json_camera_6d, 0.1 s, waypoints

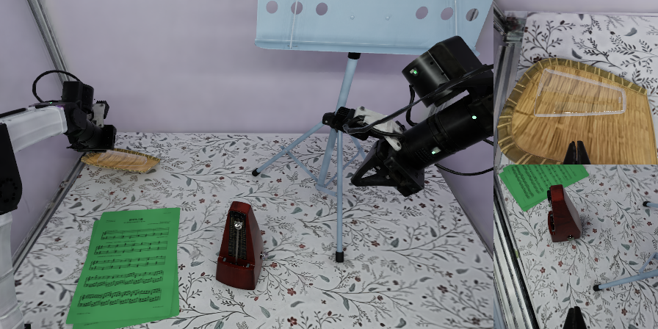R 182 24 524, -56 46 69, 39 -59 70, 0. L -394 -53 920, -1 20 98, 100 0 1, 0. Camera 671, -1 -76 -65
{"right": {"position": [0.182, 0.024, 0.524], "rotation": [-0.734, -0.662, -0.151, 0.390, -0.593, 0.704], "gripper": 0.000}, "left": {"position": [-0.394, -0.053, 0.920], "rotation": [-0.007, -0.980, 0.200, 1.000, -0.004, 0.014], "gripper": 0.000}}

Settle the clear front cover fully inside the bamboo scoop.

{"right": {"position": [0.181, 0.023, 0.524], "rotation": [-0.742, -0.655, -0.143, 0.391, -0.596, 0.701], "gripper": 0.000}, "left": {"position": [-0.395, -0.051, 0.955], "rotation": [0.022, -0.971, 0.239, 1.000, 0.016, -0.027], "gripper": 0.000}}
